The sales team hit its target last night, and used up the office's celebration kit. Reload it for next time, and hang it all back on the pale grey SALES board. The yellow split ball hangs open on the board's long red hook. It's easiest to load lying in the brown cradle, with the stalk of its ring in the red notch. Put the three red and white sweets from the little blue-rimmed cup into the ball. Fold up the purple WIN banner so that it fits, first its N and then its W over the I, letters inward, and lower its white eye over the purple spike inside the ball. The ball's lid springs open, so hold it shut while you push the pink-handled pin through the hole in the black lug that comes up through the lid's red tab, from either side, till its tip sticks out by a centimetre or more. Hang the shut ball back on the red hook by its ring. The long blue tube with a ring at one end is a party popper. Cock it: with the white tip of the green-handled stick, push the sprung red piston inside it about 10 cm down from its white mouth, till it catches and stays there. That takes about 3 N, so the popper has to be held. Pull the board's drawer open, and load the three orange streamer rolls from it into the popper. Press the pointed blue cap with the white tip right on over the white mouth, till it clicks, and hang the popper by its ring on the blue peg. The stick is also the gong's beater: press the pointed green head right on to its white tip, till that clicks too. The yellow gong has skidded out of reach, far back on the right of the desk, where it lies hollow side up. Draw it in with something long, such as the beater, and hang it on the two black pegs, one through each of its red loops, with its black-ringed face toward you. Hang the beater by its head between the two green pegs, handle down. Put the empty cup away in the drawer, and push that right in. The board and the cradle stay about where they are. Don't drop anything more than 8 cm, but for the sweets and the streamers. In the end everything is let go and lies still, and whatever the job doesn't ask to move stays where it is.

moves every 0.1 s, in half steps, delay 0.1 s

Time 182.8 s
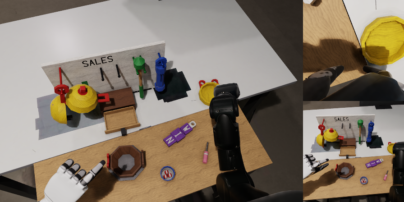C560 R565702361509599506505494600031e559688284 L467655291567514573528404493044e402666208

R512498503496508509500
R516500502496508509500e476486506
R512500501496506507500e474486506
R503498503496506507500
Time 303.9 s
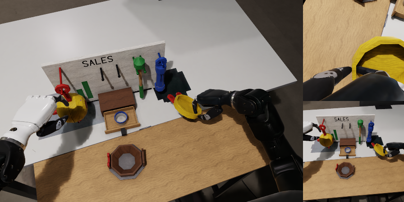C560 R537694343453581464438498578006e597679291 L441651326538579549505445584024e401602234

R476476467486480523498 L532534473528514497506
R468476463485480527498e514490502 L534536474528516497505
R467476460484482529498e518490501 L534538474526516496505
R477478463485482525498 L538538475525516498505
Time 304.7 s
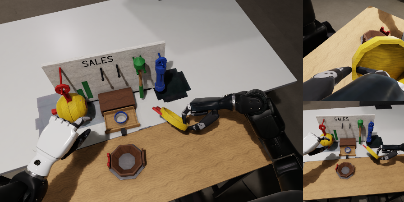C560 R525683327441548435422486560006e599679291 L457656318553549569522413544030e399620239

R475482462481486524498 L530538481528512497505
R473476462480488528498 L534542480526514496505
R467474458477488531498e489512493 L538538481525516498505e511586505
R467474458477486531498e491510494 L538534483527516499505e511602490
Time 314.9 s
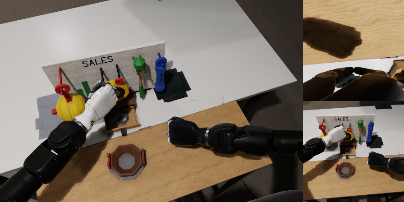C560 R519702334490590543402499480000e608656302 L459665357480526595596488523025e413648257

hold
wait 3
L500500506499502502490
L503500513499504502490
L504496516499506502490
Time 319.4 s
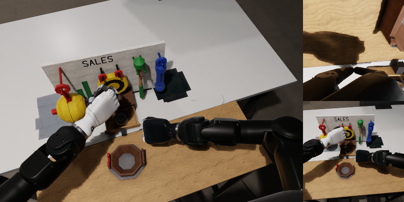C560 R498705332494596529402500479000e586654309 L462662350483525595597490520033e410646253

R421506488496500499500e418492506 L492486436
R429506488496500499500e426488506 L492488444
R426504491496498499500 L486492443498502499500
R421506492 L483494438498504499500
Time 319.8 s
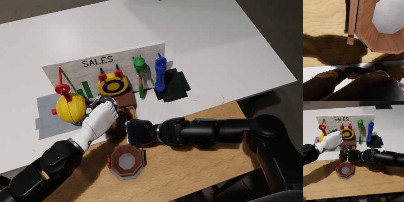C560 R485707332495596526402501480000e572653310 L462658339484525596598489519033e405644246

R429506488 L481494445499502502500
R454518488 L478496443500512500500
R476530498 L474494433500520500500
R491530502e482500497 L466500448498512501500
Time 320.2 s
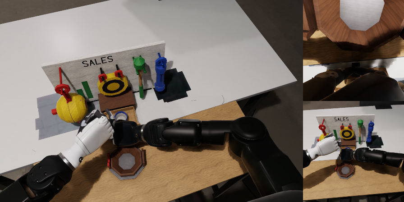C560 R475709331494597525402500479000e562654309 L461657327492525597599490510033e400641237

R493520513502500501500e484492500 L464500447498512501500e478486434
R490508524506500502500 L467498438500520500500e477484428
R489496526508502502500 L466504448498514499500
R489496528508500502500 L462506449496510501500
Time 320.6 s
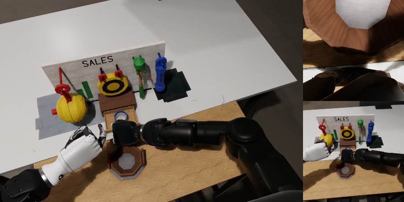C560 R474713334494596527402500479000e559654308 L457656316506524597599490496033e395637225

R488496530510500503500 L468500446498514499500
R488496530508502502500 L466500450500514500500
R492496516 L474504473
R491496520506500502500 L484504492
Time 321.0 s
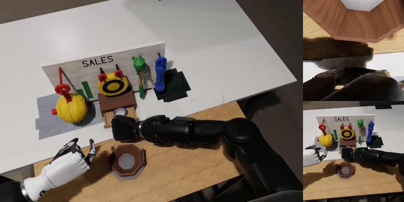C560 R473713339493595531402500479000e557653308 L452656307517525595598490485033e393633216

R489496526510500503500e482486499 L494500498
R489496528510500503500e480486499 L496498499
R493496519 L496498499e500510494
R494496515 L496498499e500512494
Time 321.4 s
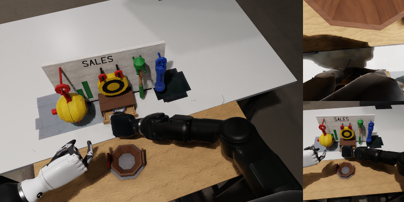C560 R471713343492593536402500479000e554652308 L451656306516525596598490486033e393633215

R494496515504502501500 L499504498
R492496516 L501506498
R493496519506502502500
R494496517506500502500
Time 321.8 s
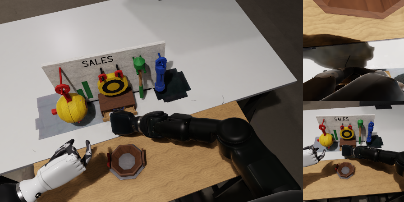C560 R471713346492592537402500479000e553652307 L451656306516525596599489487033e393634214

R494496517
R495496511
R497496505
R497496503
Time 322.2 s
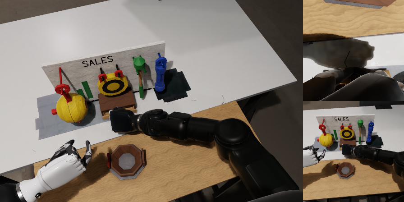C560 R470713348491592539402500479000e551652307 L451656306516525596598489487033e393634214

R495496503
R497496503
R498496501
R498498501
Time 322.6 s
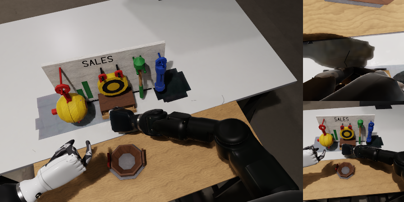C560 R470713348491592539402500479000e551652306 L451656306516525596598489486033e393634214

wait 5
R497500505
R495500511
R498500508
R498500508
R497500512
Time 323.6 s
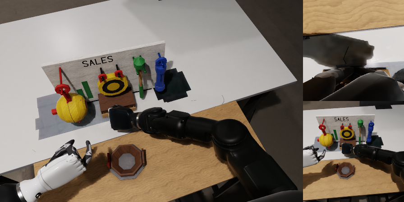C560 R469713350491592539402499479000e549652306 L451656306516525596598489486033e393634214

R497500510
R500500500500500500500
R500500500
hold
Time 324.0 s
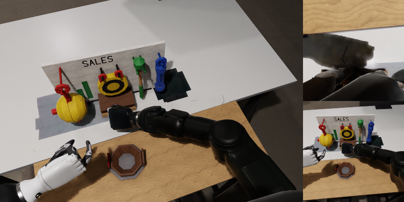C560 R469713350491592539403500478000e548651306 L451656306516525596598489486033e393634214

hold
R504502501
R516486479
R529470460
R552464466498498499514
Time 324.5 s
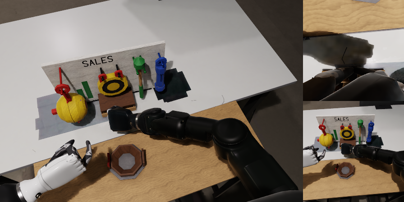C560 R469711347491591540403500478000e552651307 L451656306516525596598489486033e393634214

R572464486498500499508
R573468498
R572470500498504499507
R573468496498502499507
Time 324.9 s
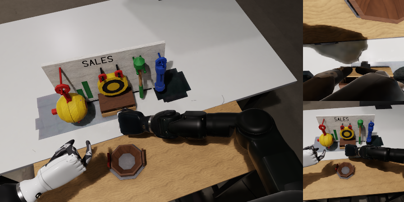C560 R479705343490591539403500476004e565647311 L451656306516525596598489486033e393634214

R573468498500502500505
R577466499501502498510
R577466497499502498509
R573466498498502499506
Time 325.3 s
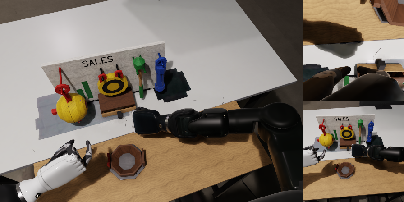C560 R493698340490592539403500476010e580642313 L451656306516525596598489486033e393634214

R575466499500502500510
R575468497501502498510
R571470496499504498506
R549478500
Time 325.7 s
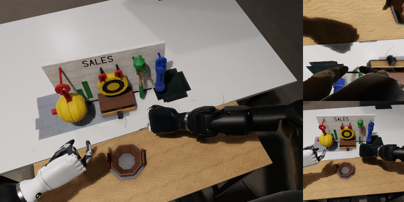C560 R505692339490592539403500477017e592637312 L451656306516525596598489486033e393634214

R539482500500502500510
R536486495501500498510
R536486495499500498506
R532488498
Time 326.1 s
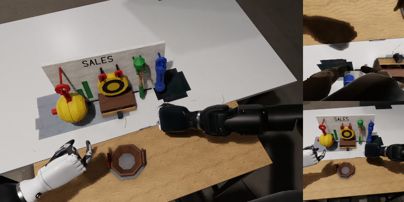C560 R512688338491592539403500477023e600633311 L451656306516525596598489486033e393634214

R525490498
R521492497
R519494497
R517494496
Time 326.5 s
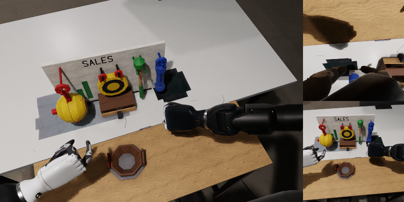C560 R517687338492592539402501478023e604631310 L451656306516525596598489486033e393634214

R516492496
R514492495
R509496496
R505500497
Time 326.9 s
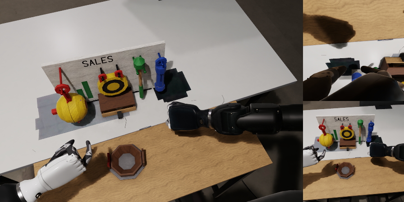C560 R519685338492592539402501478023e606630309 L451656306516525596598489486033e393634214

R503500497
R503500497
R503500497
R501502496
hold
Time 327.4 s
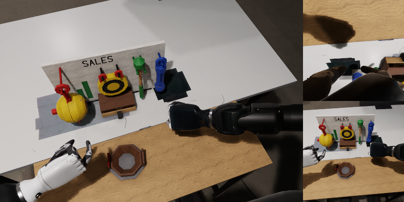C560 R519685338492592539402501478023e606630309 L451656306516525596598489486033e393634214

hold
hold
hold
hold
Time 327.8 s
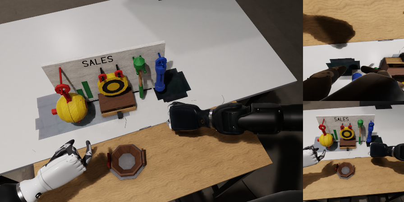C560 R519685338492592539402501478023e606630309 L451656306516525596598489486033e393634214

hold
hold
hold
hold
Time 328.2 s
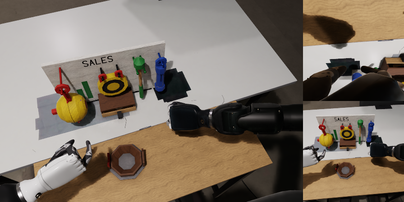C560 R519685338492592539402501478023e606630309 L451656306516525596598489486033e393634214

hold
hold
hold
hold
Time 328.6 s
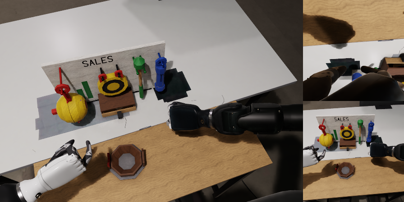C560 R519685338492592539402501478023e606630309 L451656306516525596598489486033e393634214

done
